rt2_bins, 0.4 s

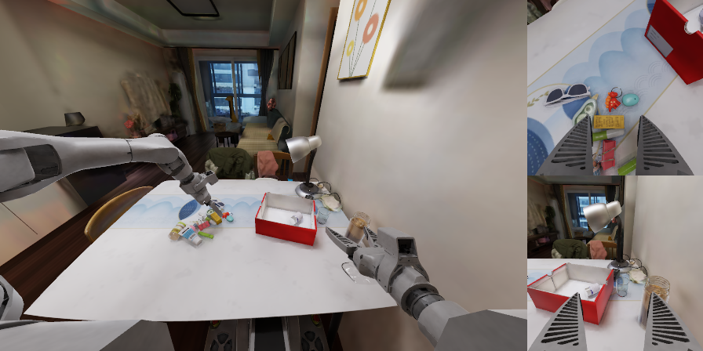R 216 -265 205, 93 -2 -36, -1 -100 1, 119. L 449 253 83, 24 -25 -94, -73 -68 0, 84. Base. Camera -117 26 614, 86 -2 -50, -2 -100 1

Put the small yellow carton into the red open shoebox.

0 128 128 128 128 128 128 3 128 138 121 130 130 130 75 128 128 128
